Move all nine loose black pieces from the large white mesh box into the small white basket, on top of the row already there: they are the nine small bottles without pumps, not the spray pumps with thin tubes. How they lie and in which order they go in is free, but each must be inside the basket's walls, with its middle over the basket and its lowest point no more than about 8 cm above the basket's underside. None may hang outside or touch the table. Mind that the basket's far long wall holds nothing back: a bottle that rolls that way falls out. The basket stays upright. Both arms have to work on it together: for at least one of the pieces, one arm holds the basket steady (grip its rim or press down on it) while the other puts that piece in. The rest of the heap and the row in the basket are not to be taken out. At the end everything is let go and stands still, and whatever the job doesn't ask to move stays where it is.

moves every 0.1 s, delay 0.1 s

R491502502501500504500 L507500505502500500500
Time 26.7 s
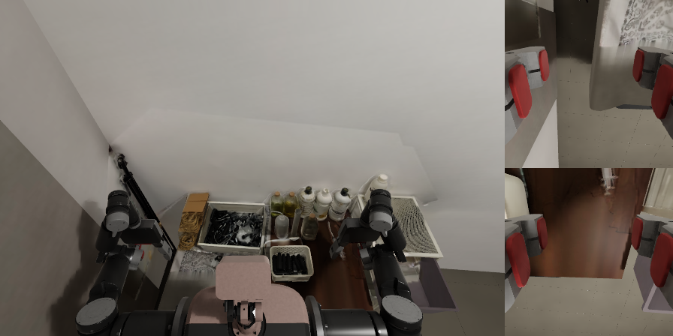C547 R597763366500600498600500501105e620710344 L385762365498600496600502498105e365707345

R484504504501501508500 L514500511503500500500
R475506506501501513495e518505489 L526501520506501499500e500492503
R468507507502501516494e520510485 L534501526508501498500e501491504
R471508507502502515500 L536501529509501499500
R470509507502502515500 L540501531509501499500
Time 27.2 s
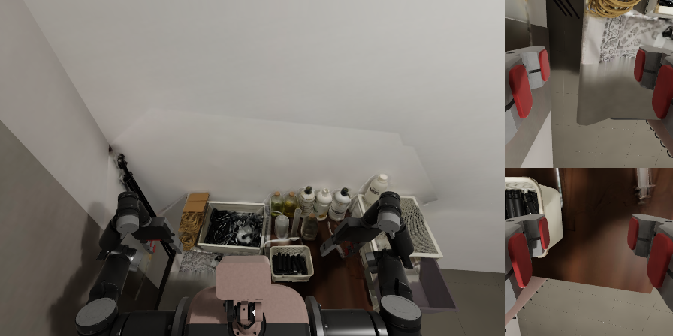C547 R584765370477597502597523500100e625713340 L398762375501600506600500496106e368706346

R478507504501501511496 L543501531510501498500
R487505501500500506500 L543501531510501498500
R495503500 L544501531509502498500
R500502499 L543501532509502498500
R501502499 L543502532510501499500
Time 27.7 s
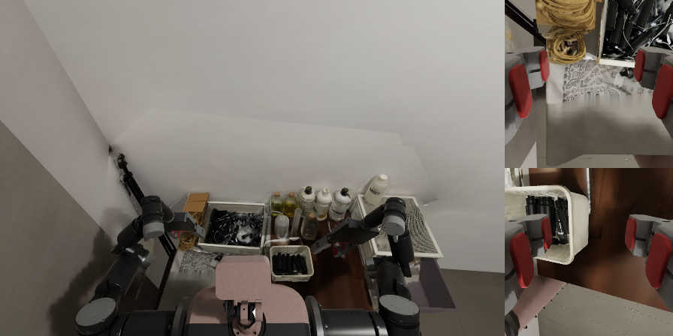C547 R575767371463593504593537500095e625720336 L421762393506597525600496494106e380707350

R501502499 L543502531510501499500
L543502530510502498500
L542502530510501498500e528511499
L534502525507501499500e527511498
L528502519505501499500
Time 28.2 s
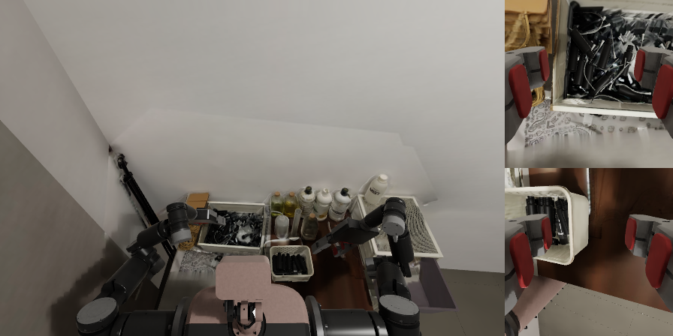C547 R575767372463593504593537500095e625720336 L444762409510590541599493491106e391710351

L517500512504500499500
L509500506
L503500503e508506498
Le507507498
hold
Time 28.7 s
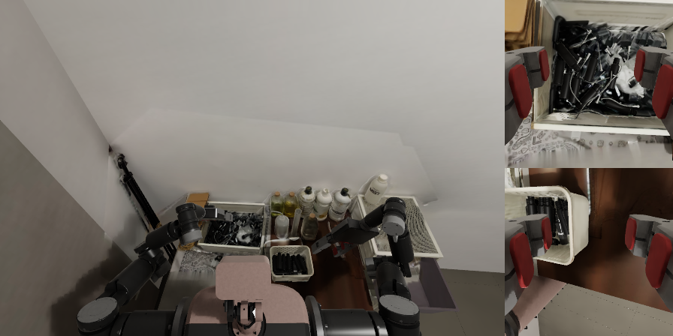C547 R575767372463593504593537500095e625720336 L450762414511588545599493489106e397711350

hold
hold
L509505502497504501493
L519510505494508502493
L531516508489513504488
L540523509484517505484e549446499
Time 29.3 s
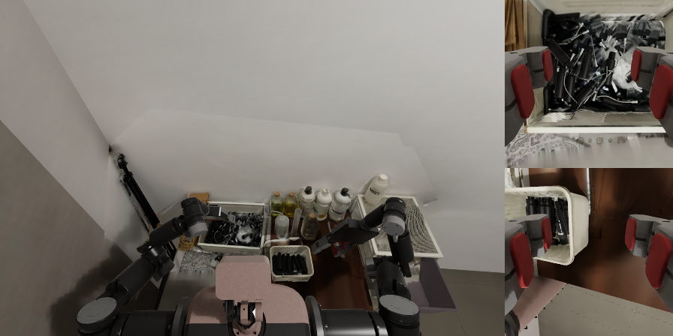C547 R575767372463593504593537500095e625720336 L456768415513592537598494480091e402708351

L531526507489511503500e542462495
L524533502494507501500e531480493
L510535499498503500500
L501535499
L499529499501499500500
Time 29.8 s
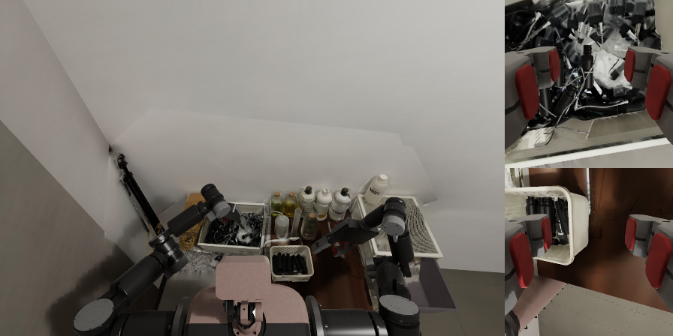C547 R575767372463593504593537500095e625720336 L469782417515596523594494466085e416697349

L500521499
L499511499
L499503499
hold
hold
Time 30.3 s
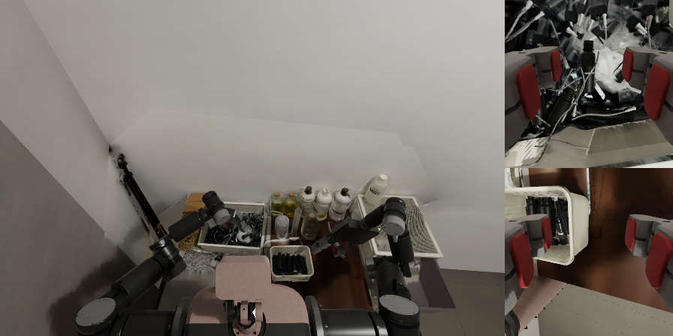C547 R575767372463593504593537500095e625720336 L469789417515596524594494466080e414704349

hold
hold
hold
hold
hold
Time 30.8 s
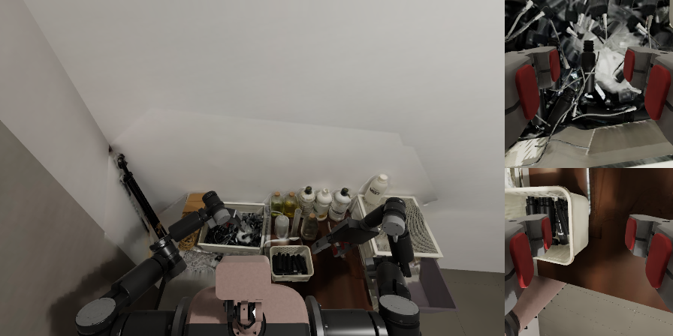C547 R575767372463593504593537500095e625720336 L469789417515596524594494466082e414704349

hold
hold
hold
hold
hold
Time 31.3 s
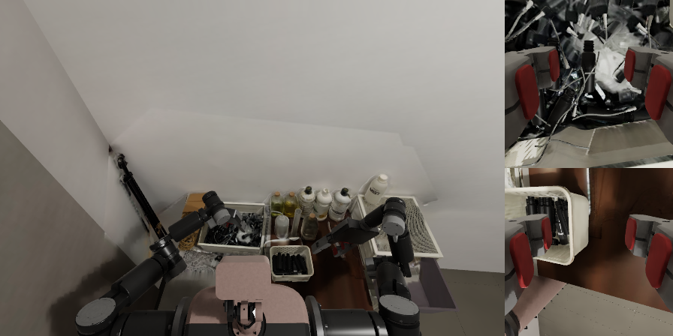C547 R575767372463593504593537500095e625720336 L469789417515596524594494466085e414704349

hold
hold
hold
hold
hold
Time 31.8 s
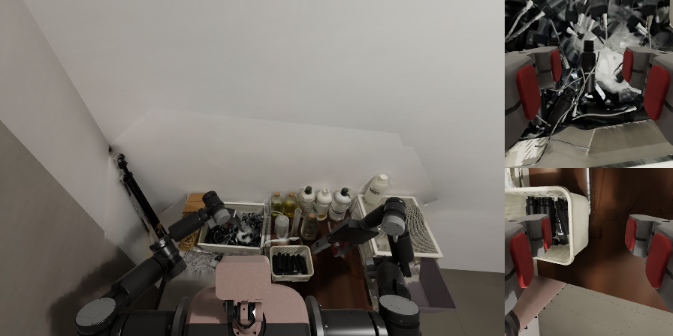C547 R575767372463593504593537500095e625720336 L469789417515596524594494466083e414704349

hold
hold
hold
hold
hold
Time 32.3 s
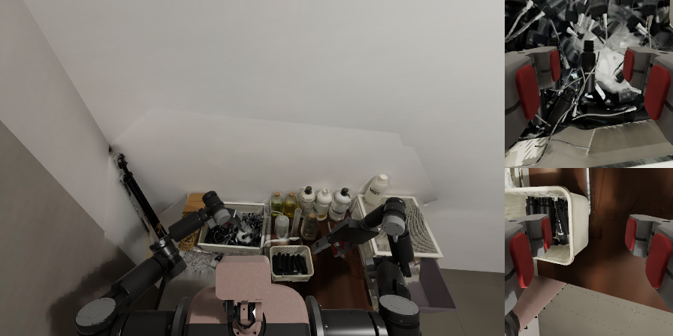C547 R575767372463593504593537500095e625720336 L469789417515596524594494466083e414704349

hold
hold
hold
hold
hold
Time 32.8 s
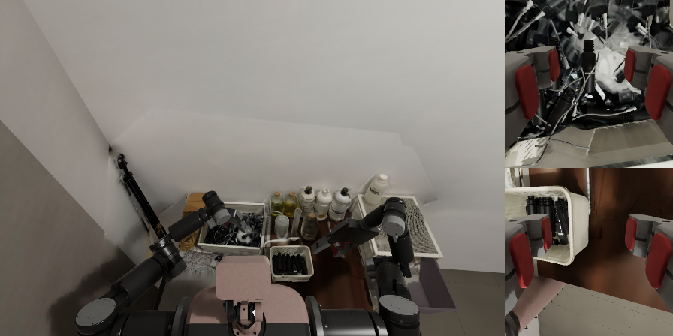C547 R575767372463593504593537500095e625720336 L469789417515596524594494466084e414704349

hold
hold
hold
hold
hold
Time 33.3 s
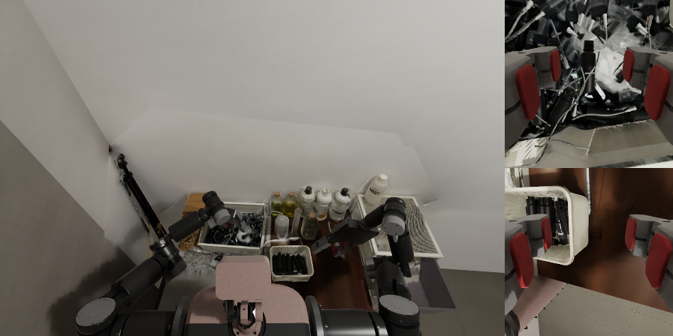C547 R575767372463593504593537500095e625720336 L469789417515596524594494466083e414704349

hold
hold
hold
hold
hold
